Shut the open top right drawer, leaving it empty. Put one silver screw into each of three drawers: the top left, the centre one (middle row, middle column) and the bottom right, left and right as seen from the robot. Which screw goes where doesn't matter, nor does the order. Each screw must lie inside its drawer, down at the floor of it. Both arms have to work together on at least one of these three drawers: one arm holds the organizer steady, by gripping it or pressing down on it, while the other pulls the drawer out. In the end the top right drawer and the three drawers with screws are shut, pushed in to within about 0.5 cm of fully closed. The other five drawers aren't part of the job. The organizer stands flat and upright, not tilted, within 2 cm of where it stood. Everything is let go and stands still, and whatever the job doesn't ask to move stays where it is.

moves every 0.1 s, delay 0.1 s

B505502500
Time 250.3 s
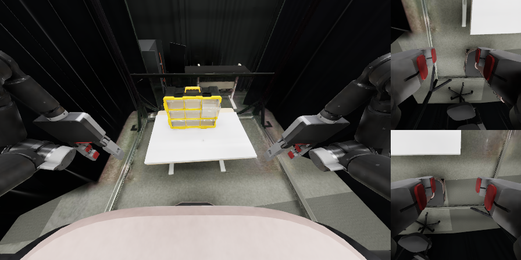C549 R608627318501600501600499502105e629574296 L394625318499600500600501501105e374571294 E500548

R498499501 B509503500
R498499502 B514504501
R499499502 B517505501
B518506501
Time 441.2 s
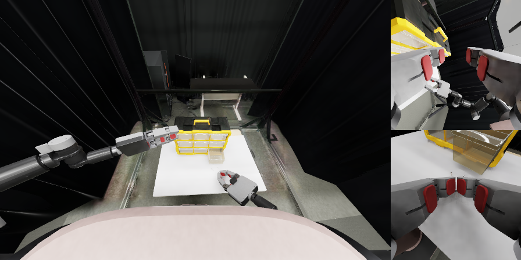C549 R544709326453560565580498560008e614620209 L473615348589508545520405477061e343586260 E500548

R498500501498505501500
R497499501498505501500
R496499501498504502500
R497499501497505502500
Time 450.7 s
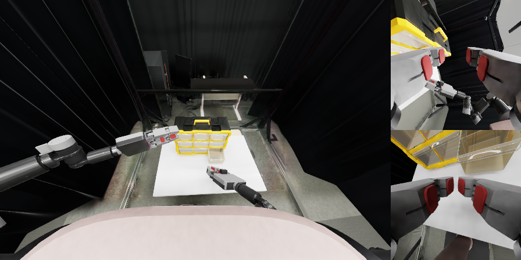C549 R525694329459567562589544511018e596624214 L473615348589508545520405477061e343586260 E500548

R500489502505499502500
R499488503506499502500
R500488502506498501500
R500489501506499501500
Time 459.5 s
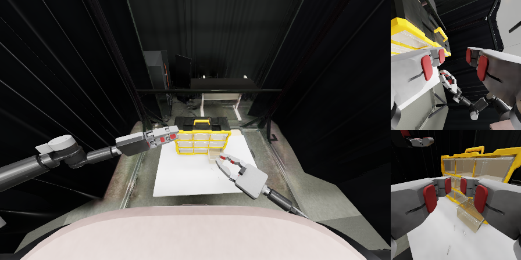C549 R535659333426510567567501574027e612620209 L473615348589508545520405477061e343586260 E500548

hold
hold
hold
hold
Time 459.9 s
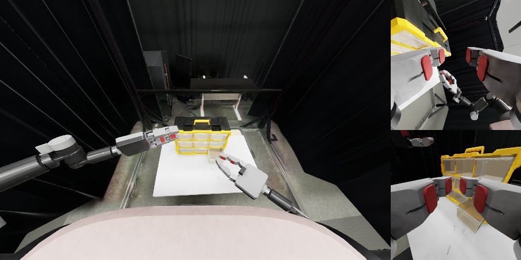C549 R535659333426510567567501574027e612620209 L473615348589508545520405477061e343586260 E500548

hold
hold
hold
hold
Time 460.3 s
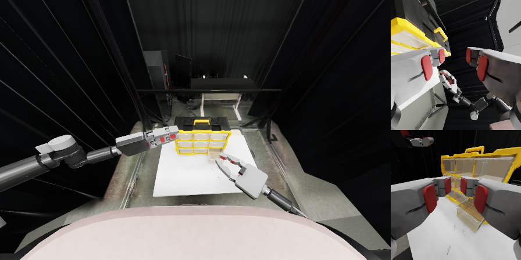C549 R535659333426510567567501574028e612620209 L473615348589508545520405477061e343586260 E500548

hold
hold
hold
hold
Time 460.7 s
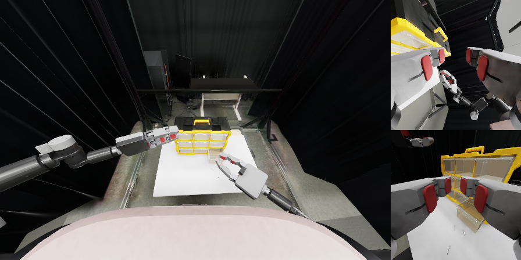C549 R535659333426510567567501574027e612620209 L473615348589508545520405477061e343586260 E500548

hold
hold
hold
hold
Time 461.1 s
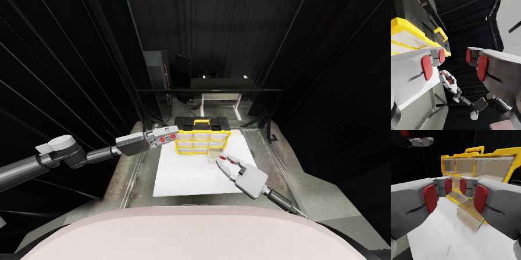C549 R535659333426510567567501574027e612620209 L473615348589508545520405477061e343586260 E500548

hold
hold
hold
hold
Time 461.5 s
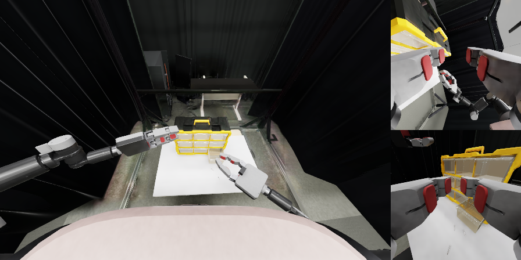C549 R535659333426510567567501574028e612620209 L473615348589508545520405477061e343586260 E500548

hold
R501507500e499507501 L500507500e500506500
R500513500e499514501 L500514500e500513500
R500518500e500519501 L500518500e500518500
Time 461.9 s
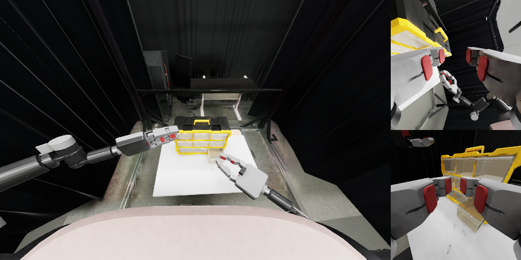C549 R535661333426510567567501574027e612621209 L473617348589508545521405478061e343588260 E500548

R500518500e500519501 L500518500e500518500
R500519500e500519501 L500518500e500518500
R500518500e500519501 L500518500e500518500
R500518500e500519501 L500519500e500518500
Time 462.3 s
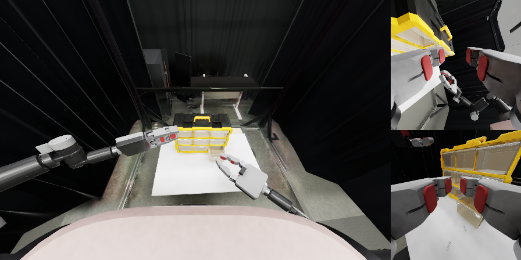C548 R537659333427510567568501574028e613619209 L474615348589508545520405477061e344585260 E500548

R500518500e500519502 L500518500e500518500
R500518500e500518502 L500518500e500518500
R500518500e500519502 L500518500e500518500
R500518500e500519501 L500518500e500518500
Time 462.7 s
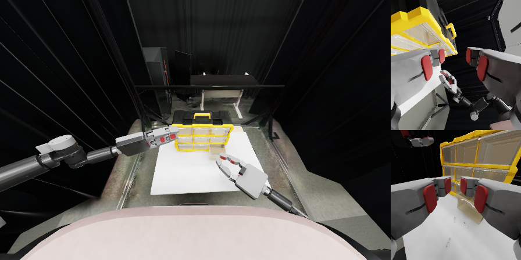C549 R535660330429510570570501571028e607620203 L474616347590508542520405477061e340586264 E500548

R500518500e500519501 L500519500e500518500
R500518500e500519502 L500519500e500518500
R500518500e500519502 L500518500e500518500
R500518500e500519501 L500518500e500518500
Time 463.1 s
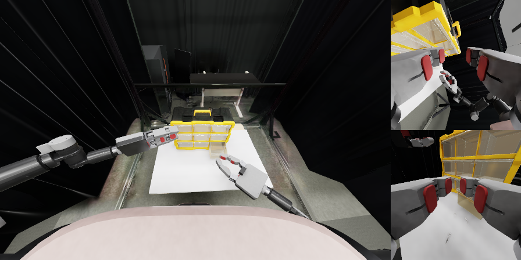C548 R538657331428510568569501573027e613618206 L476614347589508544520405477061e345584261 E500548

R500519501e500519502 L500518500e500518500
R500519500e500519502 L500518500e500518500
R500518500e500519501 L500518500e500518500
R500518500e500519501 L500518500e500519500
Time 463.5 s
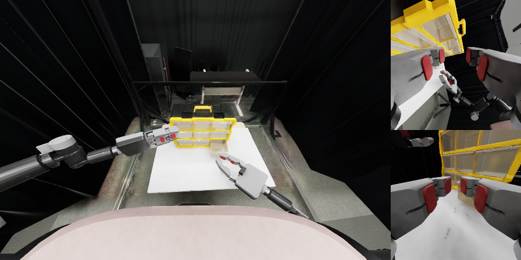C549 R538663334427510567568501573028e614624210 L476619349589508545520405477061e345590262 E500548

R500518500e500519501 L500518500e500519500
R500518500e500519501 L501518500e500518500
R500518500e500519501 L500519500e500518500
R500518500e500519501 L500519500e500518500
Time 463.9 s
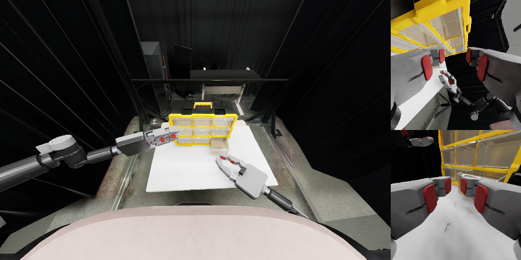C549 R536661329427510567568501574027e613621206 L474617344589508545520405477061e344587256 E500548

R500518500e500519501 L500518500e500518499
R500518500e500519501 L500518500e500518499
R500512500e500513501 L500512500e500512500
R500506500e500507501 L500506500e500506500
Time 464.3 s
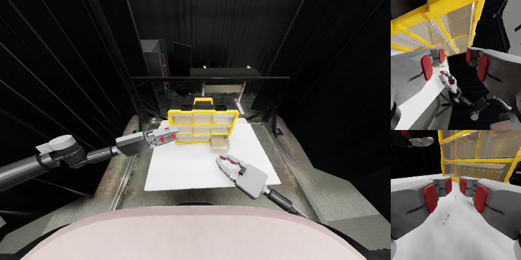C549 R539660328427510568569501573028e614620204 L477616344589508544520405477061e346586258 E500548

R500503500e500504501 L500503500e500503500
R500503500e500505501 L500503500e499503500
R500503500e501506500 L500503500e499503500
R500503500e501506500 L500503500e499504500
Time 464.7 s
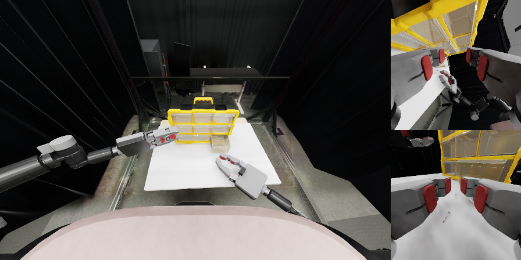C549 R539660328428510568569501573028e614620204 L477616344589508544520405477061e346586258 E500548

R500503500e500505501 L500504500e499504500
R500503500e500504501 L500503500e500503500
R500503500e500505501 L500503500e499503500
R500503500e500506501 L500503500e499503500
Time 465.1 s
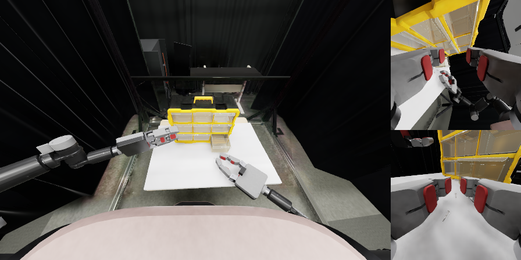C548 R543659329428510568569502573027e618619205 L481615345589508544520405477061e349585259 E500548

R500503501e501506500 L500503500e499504500
R500504500e501505501 L500504500e499504500
R500503500e500504501 L500504500e500503500
R500503500e500505500 L500503500e499503500
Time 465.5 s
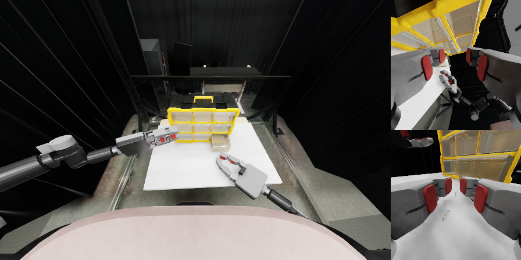C548 R543658329428510568569502573027e618619205 L481615345589508544520405477061e349585259 E500548

Re500505500 Le499502500
Re500505500 Le499502500
Re500503501 Le499502500
Re500501501 Le500500500
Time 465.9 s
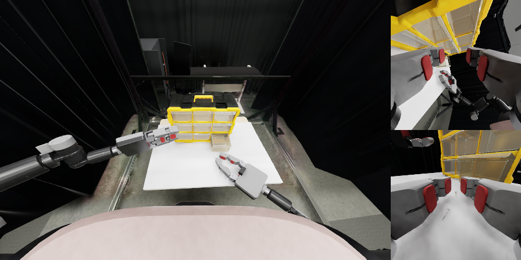C549 R539659331426510566567501574028e617620209 L477615346589508546520405478061e347586257 E500548

Re500501501 Le500500500
hold
hold
hold
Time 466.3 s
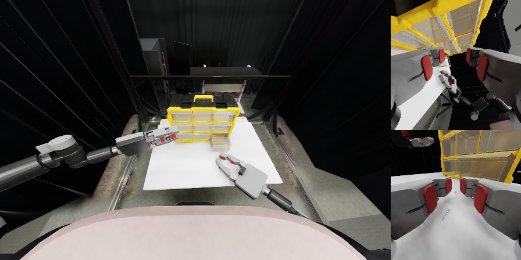C549 R539659331426510566567501574027e617620209 L477615346589508546520405478061e347586257 E500548

hold
hold
hold
hold
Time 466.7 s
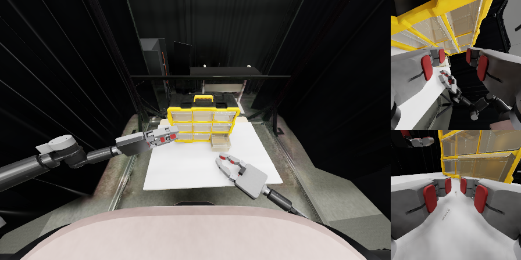C549 R539659331426510566567501574028e617620209 L477615346589508546520405478061e347586257 E500548

hold
hold
hold
hold
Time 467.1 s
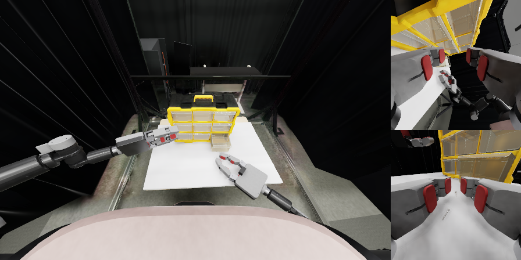C549 R539659331426510566567501574027e617620209 L477615346589508546520405478061e347586257 E500548

hold
hold
hold
hold
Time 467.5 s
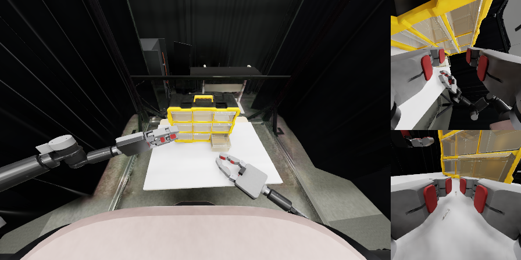C549 R539659331426510566567501574027e617620209 L477615346589508546520405478061e347586257 E500548

hold
hold
hold
hold
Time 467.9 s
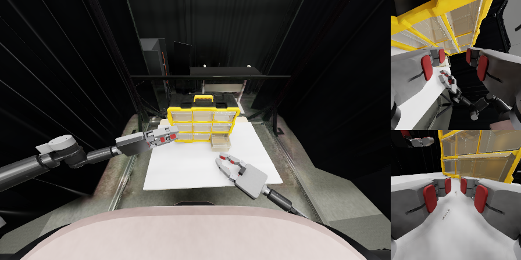C549 R539659331426510566567501574028e617620209 L477615346589508546520405478061e347586257 E500548

hold
hold
hold
hold
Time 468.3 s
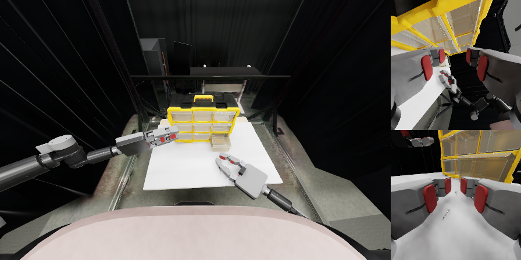C549 R539659331426510566567501574027e617620209 L477615346589508546520405478061e347586257 E500548

hold
hold
hold
hold
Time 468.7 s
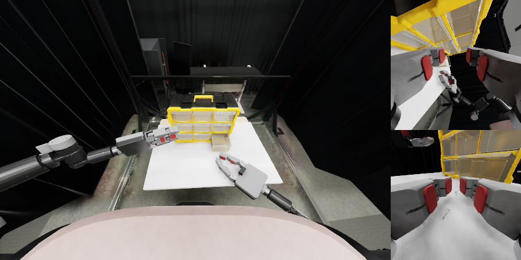C549 R539659331426510566567501574029e617620209 L477615346589508546520405478061e347586257 E500548

hold
hold
hold
hold
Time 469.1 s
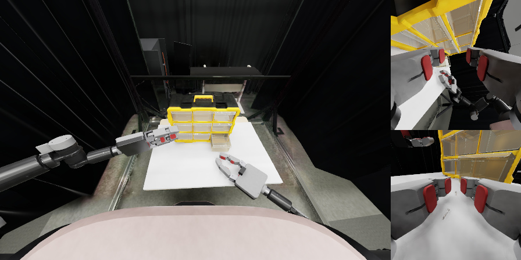C549 R539659331426510566567501574028e617620209 L477615346589508546520405478061e347586257 E500548

hold
hold
hold
hold
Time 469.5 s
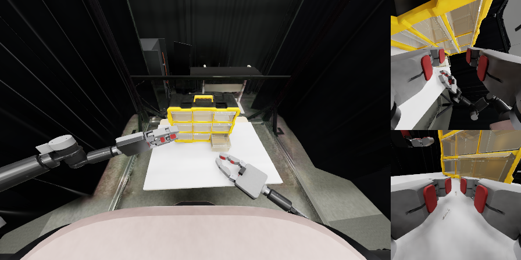C549 R539659331426510566567501574027e617620209 L477615346589508546520405478061e347586257 E500548

hold
hold
hold
hold
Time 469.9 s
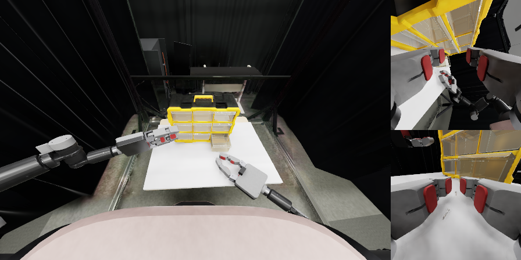C549 R539659331426510566567501574027e617620209 L477615346589508546520405478061e347586257 E500548

hold
hold
hold
hold
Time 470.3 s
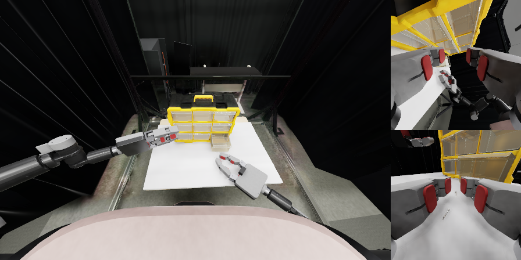C549 R539659331426510566567501574027e617620209 L477615346589508546520405478061e347586257 E500548

hold
hold
hold
hold
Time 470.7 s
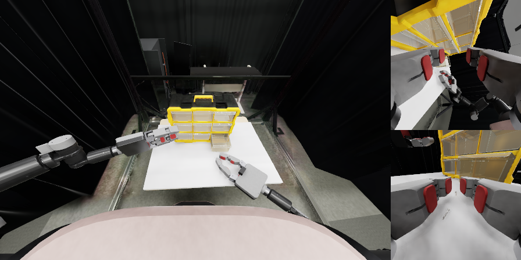C549 R539659331426510566567501574027e617620209 L477615346589508546520405478061e347586257 E500548

hold
hold
hold
hold
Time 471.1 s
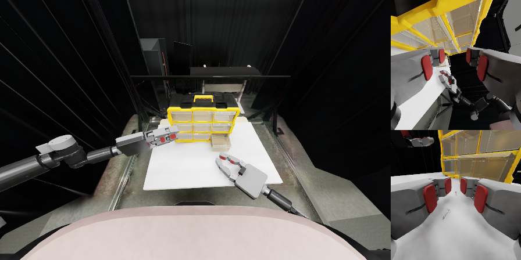C549 R539659331426510566567501574028e617620209 L477615346589508546520405478061e347586257 E500548

hold
hold
hold
hold
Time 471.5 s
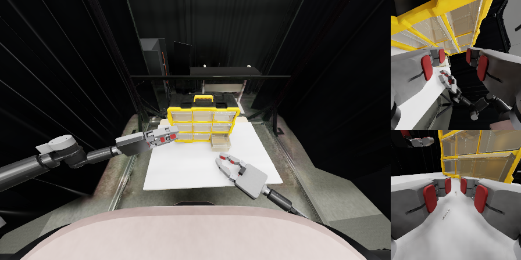C549 R539659331426510566567501574027e617620209 L477615346589508546520405478061e347586257 E500548

hold
hold
hold
hold
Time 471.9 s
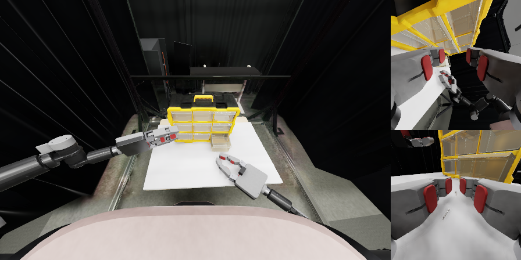C549 R539659331426510566567501574027e617620209 L477615346589508546520405478061e347586257 E500548

hold
hold
hold
hold
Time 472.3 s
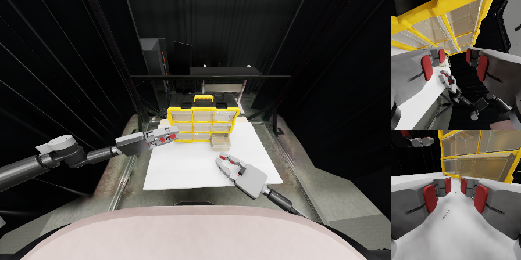C549 R539659331426510566567501574028e617620209 L477615346589508546520405478061e347586257 E500548

hold
hold
hold
hold
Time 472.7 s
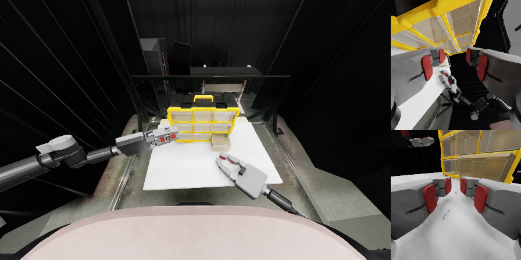C549 R539659331426510566567501574027e617620209 L477615346589508546520405478061e347586257 E500548

hold
hold
hold
R499502502501500500500
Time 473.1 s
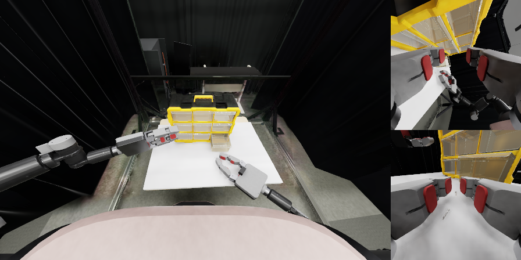C549 R539659331426510566567501574028e616620209 L477615346589508546520405478061e347586257 E500548

R497503503
R496503504
R497503504
R497503503
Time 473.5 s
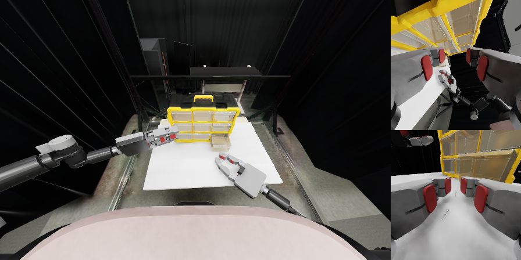C549 R538660333426509567567501574027e616620210 L477615346589508546520405478061e347586257 E500548

R498502502
R499502502501500501496
R498503502501500501494
R498503502
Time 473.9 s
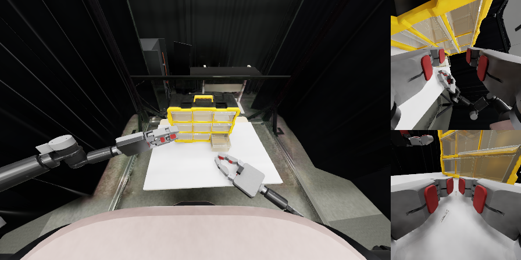C549 R537661333426508567567501574022e614621211 L477615346589508546520405478061e347586257 E500548

R498502502
R498502502e492502502
R499502501e491502502
R499502502
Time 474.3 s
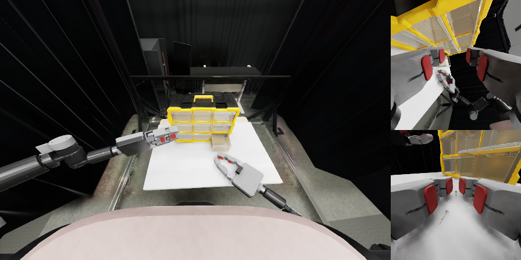C549 R536661334426508567567500574022e613622212 L477615346589508546520405478061e347586257 E500548

R499502502
R499502502
R499501501
R499502500
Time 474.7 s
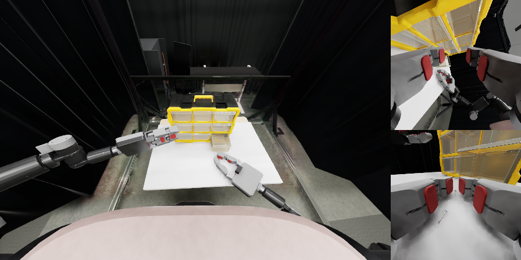C549 R536662335426508567567501574022e611622213 L477615346589508546520405478061e347586257 E500548

R499503500
R499503501
R500503501
R500503500
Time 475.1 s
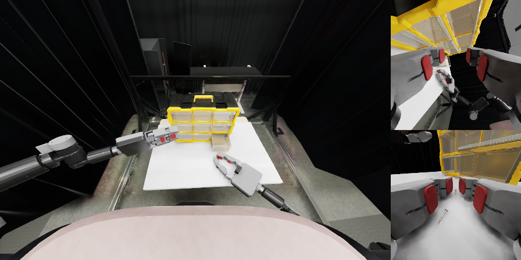C549 R535663335426508567567501574022e611622213 L477615346589508546520405478061e347586257 E500548

Re493502502
Re493501501
hold
hold
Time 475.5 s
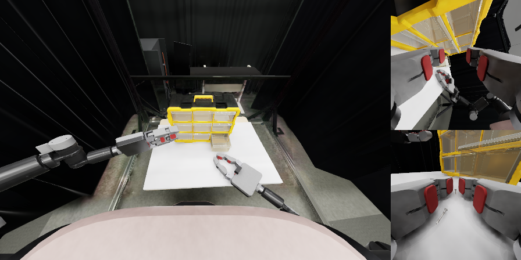C549 R535663335426508567567500574022e609622214 L477615346589508546520405478061e347586257 E500548

hold
hold
hold
hold
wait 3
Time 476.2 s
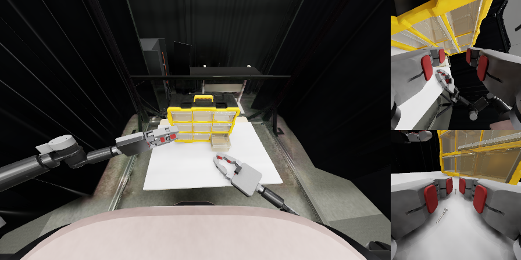C549 R535663335426508567567500574022e609622214 L477615346589508546520405478061e347586257 E500548

hold
hold
hold
hold
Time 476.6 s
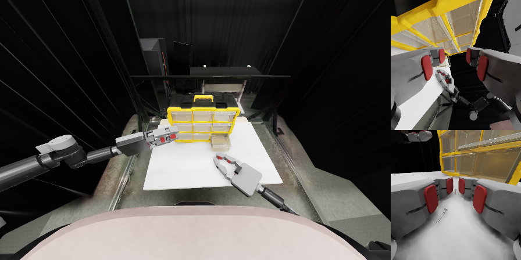C549 R535663335426508567567500574022e609622214 L477615346589508546520405478061e347586257 E500548

hold
hold
hold
hold
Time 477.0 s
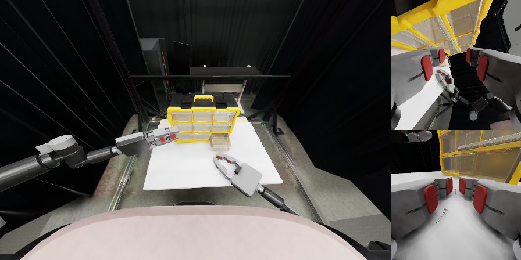C549 R535663335426508567567500574022e609622214 L477615346589508546520405478061e347586257 E500548

hold
hold
hold
hold
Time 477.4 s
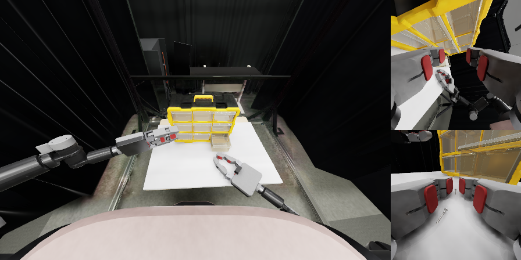C549 R535663335426508567567500574022e609622214 L477615346589508546520405478061e347586257 E500548

hold
hold
hold
hold
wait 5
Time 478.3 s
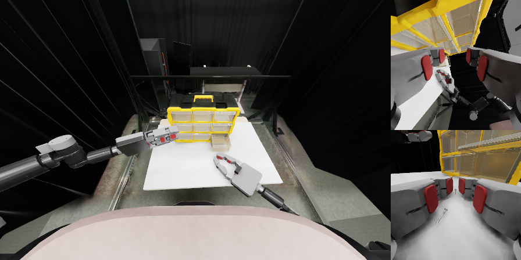C549 R535663335426508567567500574022e609622214 L477615346589508546520405478061e347586257 E500548

hold
hold
hold
hold
hold
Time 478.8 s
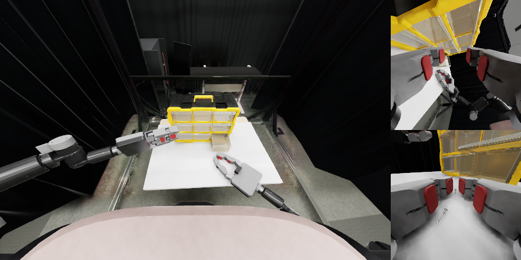C549 R535663335426508567567500574022e609622214 L477615346589508546520405478061e347586257 E500548

hold
hold
hold
hold
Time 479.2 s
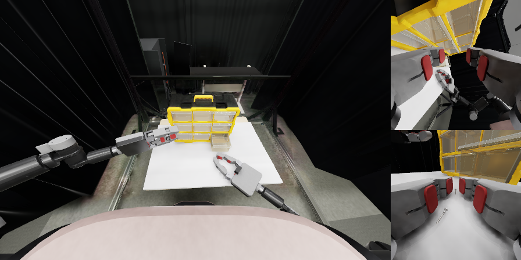C549 R535663335426508567567500574022e609622214 L477615346589508546520405478061e347586257 E500548

hold
hold
hold
hold
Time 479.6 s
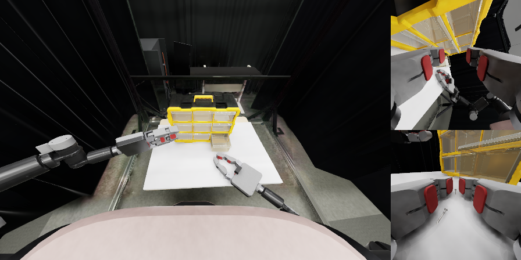C549 R535663335426508567567500574022e609622214 L477615346589508546520405478061e347586257 E500548

hold
hold
hold
hold
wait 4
